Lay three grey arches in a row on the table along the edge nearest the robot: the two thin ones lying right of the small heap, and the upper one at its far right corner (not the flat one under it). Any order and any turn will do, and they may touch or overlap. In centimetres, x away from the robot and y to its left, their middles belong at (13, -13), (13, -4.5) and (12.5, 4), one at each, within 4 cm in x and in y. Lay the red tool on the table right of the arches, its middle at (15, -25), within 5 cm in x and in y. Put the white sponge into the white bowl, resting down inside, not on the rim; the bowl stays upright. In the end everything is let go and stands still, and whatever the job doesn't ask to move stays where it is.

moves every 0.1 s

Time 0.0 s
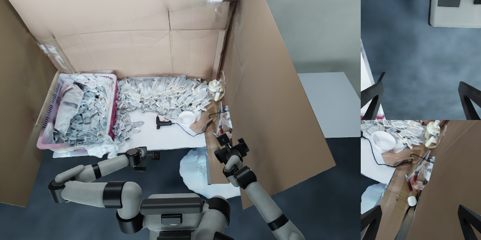C560 R554715351498558581585458532089e584679236 L443778347498600496507496400090e393688294

R498500501500498498500e500498502
R493501503498493494500e502492507
R485501506496487487500e502484514
R479503508494482480500e502475522
R475505508491478475500e500469527
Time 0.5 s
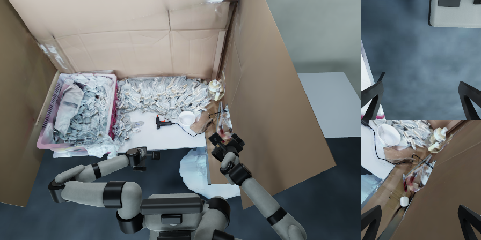C560 R550714353497561580571445545089e585674240 L443778347498600496507496400090e393688294

R475507507489476471500e495465530
R479505507489476466500e489462532
R484499509490478463500e484460532
R486498508490480463500e479461533
R490497507491483463500e475464530
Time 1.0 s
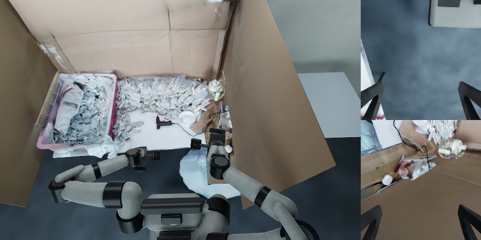C560 R539716356507574567508432573089e579656255 L443778347498600496507496400090e393688294

R492493507493487465500e472467527
R493492507494490468500e471472524
R493490507496492473500e473478519
R494491505498495480500e479484512
R497494503499497488500e486491507
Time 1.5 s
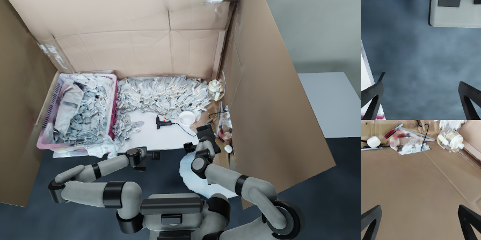C560 R536712359534568565462446575089e566643266 L443778347498600496507496400090e393688294

R499497502499499495500e494496502
hold
hold
hold
hold
R501500502e500500502
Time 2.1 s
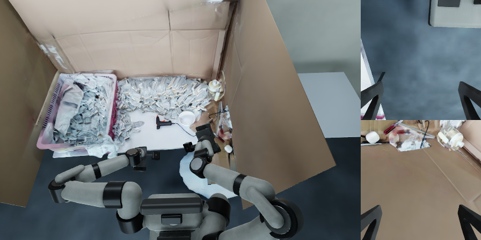C560 R536712360535567565461448576089e564642266 L443778347498600496507496400090e393688294

R502500508499501500500e500499508
R503500516499502502500e500499517
R504502524497504503500e501499527
R506504532496505503500e502501536
R507509538495506504500e502504543
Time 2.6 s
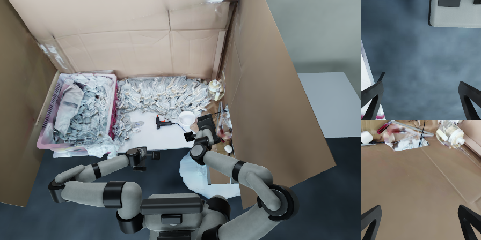C560 R538710372537570561468448579089e564642278 L443778347498600496507496400090e393688294

R509516541494508506500e503508548
R511523543493509507500e503514552
R512531545492510508500e504520555
R515541543491512509500e504527556
R516551540490513510500e504534555
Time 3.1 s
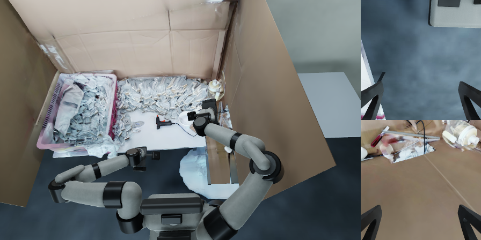C560 R543721395535581546489454588089e565651303 L443778347498600496507496400090e393688294

R518561534488514510500e504541552
R519568528487515510500e504547548
R520575519487516510500e503551543
R520580509486517510500e502553536
R519582499485517510500e501553530
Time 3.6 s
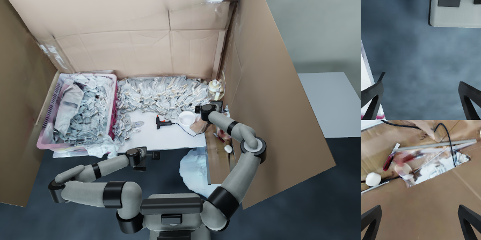C560 R552750408530593522518472594089e566671323 L443778347498600496507496400090e393688294

R518580491486516509500e500551523
R516575484487515508500e499547517
R512567480488513506500e499543512
R509555480489511505500e498536508
R505542483492508504500e498527505
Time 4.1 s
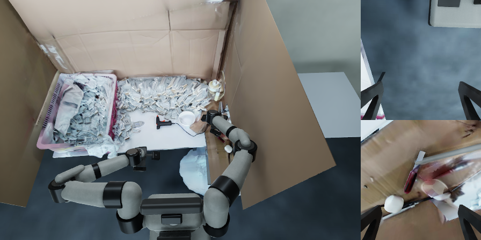C560 R560783403520598495543495590089e565693332 L443778347498600496507496400090e393688294

R503525489495505502500e499516503
R500511495e499507501
R499503498
hold
hold
hold
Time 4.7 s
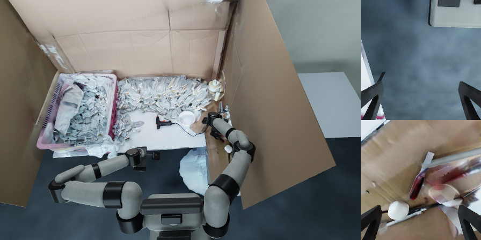C560 R561790400519598490547500588089e565698332 L443778347498600496507496400090e393688294

R502511497500506500460
R505521494500511500460
R505529491500512500460
R504530490499511500480
R503525493499507500500
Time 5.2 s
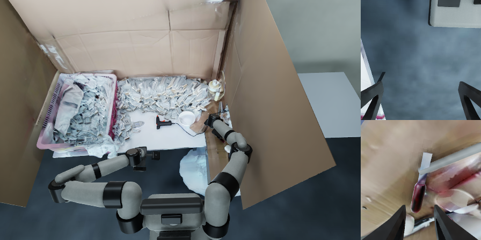C560 R564799398517598488561500579033e563704333 L443778347498600496507496400090e393688294

R502522495
R501516497
R501511498
R500506501
R500504501
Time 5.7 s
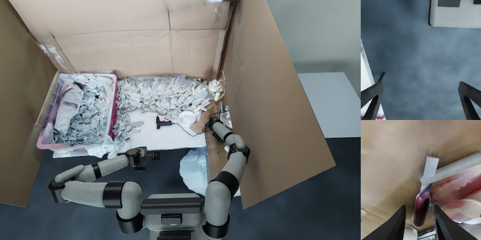C560 R565805396517598486563500578033e562708334 L443778347498600496507496400090e393688294

R500502501501499500467
R499502501501499500467
R500502501500499501482
R500502500500499501486
R500502499500500500486
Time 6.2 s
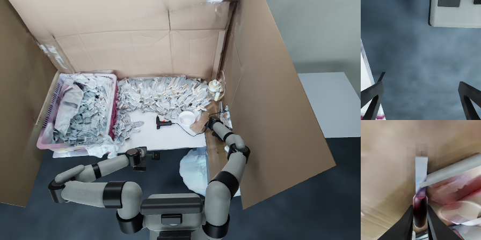C560 R564805397517598487562499578015e563708334 L443778347498600496507496400090e393688294

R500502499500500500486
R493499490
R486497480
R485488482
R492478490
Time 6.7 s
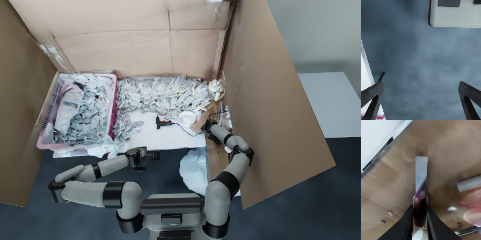C560 R557803390515598486561502579015e566707332 L443778347498600496507496400090e393688294

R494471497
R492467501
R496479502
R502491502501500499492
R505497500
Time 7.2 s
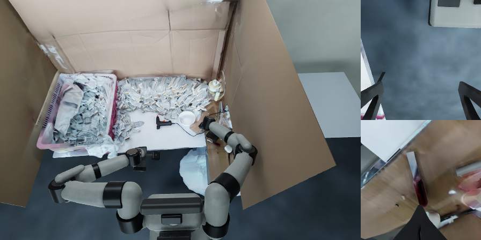C560 R554794390515598488561500579000e568702331 L443778347498600496507496400090e393688294

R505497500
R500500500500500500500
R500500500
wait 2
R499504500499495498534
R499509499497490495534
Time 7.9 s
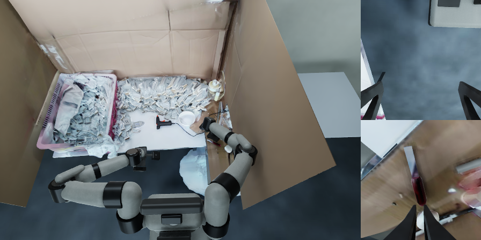C560 R556796389519597487558500581018e567702331 L443778347498600496507496400090e393688294

R498511500496488494526
R495508504497488495506
R498510504499492498500
R501515501
R503514499
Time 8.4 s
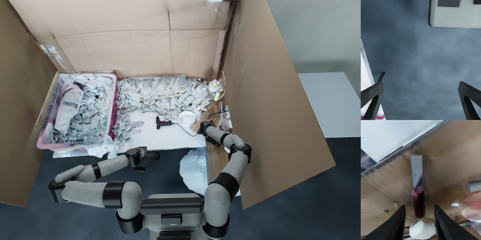C560 R556803388526595485548500588033e563704333 L443778347498600496507496400090e393688294

R501511499
R498504502
R498501503
R498500503501500500466
R498499503501500500466
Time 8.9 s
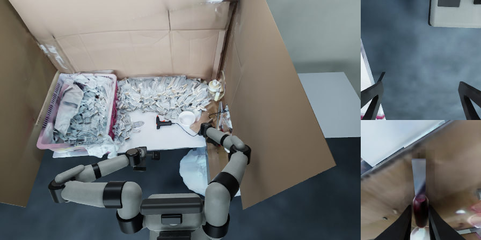C560 R557805387526595485548501588017e563706333 L443778347498600496507496400090e393688294

R498499503501500500481
R499499502501500500486
R499499502501499500486
R499500501500500500486
R495490501
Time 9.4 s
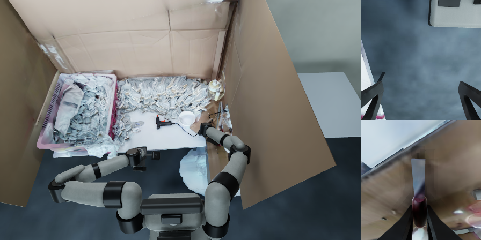C560 R556805388526596486548500588015e563705333 L443778347498600496507496400090e393688294

R489480501
R487472502
R489471502
R495483500
R500494499
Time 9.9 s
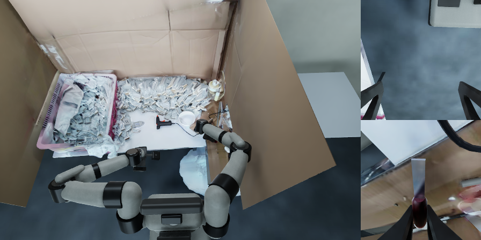C560 R550795390525596488547499588015e562700333 L443778347498600496507496400090e393688294

R503499497
R502500497
R502500497
R502499498
R502499499
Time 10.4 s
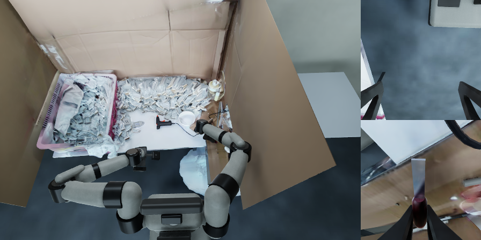C560 R550795389526596487547500588015e562700333 L443778347498600496507496400090e393688294

R502499500
hold
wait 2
R486500503500495500490
R471501506500490500490
R471501507501490501490
